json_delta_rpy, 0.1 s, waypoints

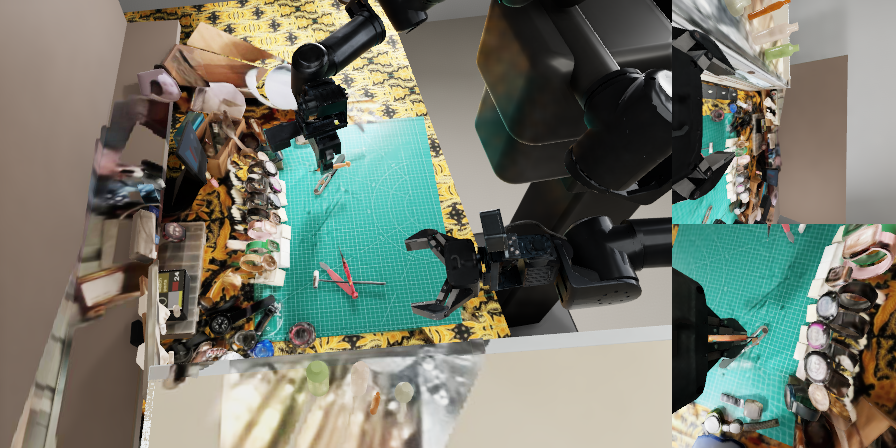R 319 -192 71, -1 0 -100, 21 -98 0, 8. L 261 228 290, 96 -15 -24, -16 -99 -1, 107. Camera 430 585 1040, -9 -53 -84, -98 18 0

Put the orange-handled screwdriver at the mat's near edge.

{"right": {"position": {"x": 2.7, "y": -2.3, "z": 8.2}, "rotation": {"roll": 0.0, "pitch": -0.7, "yaw": 0.1}, "grip": 0.00}}
